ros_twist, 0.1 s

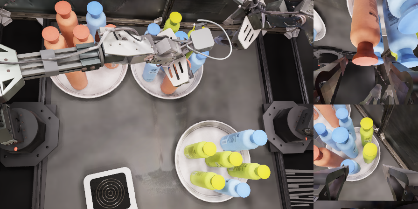R 254 -122 258, 31 46 -83, 83 -56 0, 65. L 163 -12 220, 17 -62 -77, 97 26 0, 64. Camera -109 192 846, 23 -18 -96, -5 -98 17

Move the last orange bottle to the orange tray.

right_twist: {linear: {x: 0.000, y: 0.000, z: 0.000}, angular: {x: 0.00, y: 0.00, z: 0.00}}
right_gripper: {position: 0.066}
left_twist: {linear: {x: -0.001, y: -0.001, z: -0.018}, angular: {x: -0.03, y: 0.00, z: -0.03}}
left_gripper: {position: 0.025}
